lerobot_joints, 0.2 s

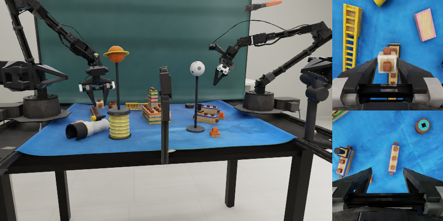R joints -24 -51 62 -2 49 2, 87 -290 163, 22 45 -86, 91 -42 1, 56. L joints 28 -12 53 -20 52 117, 57 252 74, -24 -11 -96, -25 97 -5, 31. Camera -979 107 274, 96 -14 -22, -15 -99 0
{"right_j1.pos": -23.6, "right_j2.pos": -51.0, "right_j3.pos": 61.6, "right_j4.pos": -2.2, "right_j5.pos": 49.5, "right_j6.pos": 2.2, "right_grip.pos": 98, "left_j1.pos": 28.1, "left_j2.pos": -11.7, "left_j3.pos": 52.7, "left_j4.pos": -19.7, "left_j5.pos": 51.9, "left_j6.pos": 116.6, "left_grip.pos": 55}

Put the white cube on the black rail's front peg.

{"right_j1.pos": -23.6, "right_j2.pos": -51.0, "right_j3.pos": 61.6, "right_j4.pos": -2.2, "right_j5.pos": 49.5, "right_j6.pos": 2.2, "right_grip.pos": 100, "left_j1.pos": 27.2, "left_j2.pos": -9.9, "left_j3.pos": 54.6, "left_j4.pos": -20.2, "left_j5.pos": 50.1, "left_j6.pos": 117.2, "left_grip.pos": 36}
